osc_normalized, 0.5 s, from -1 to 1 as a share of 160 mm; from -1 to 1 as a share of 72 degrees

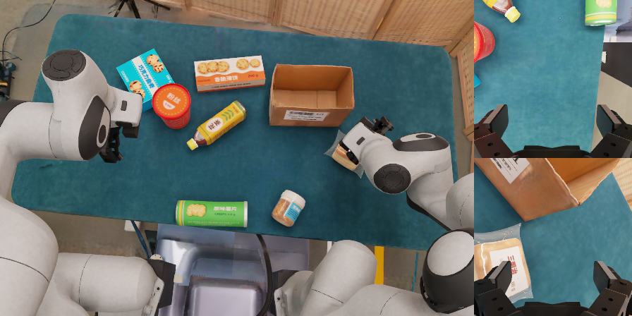R 451 -381 149, 62 -9 -78, 62 -57 55, 79. L 327 253 307, -2 -1 -100, -100 -1 2, 85. Camera 19 -43 1194, 30 2 -95, 8 -100 1

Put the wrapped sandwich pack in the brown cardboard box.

[-0.098, 0.144, -0.166, -0.080, 0.099, 0.021, -1.00, 0.000, 0.000, 0.000, 0.000, 0.000, 0.000, -1.00]
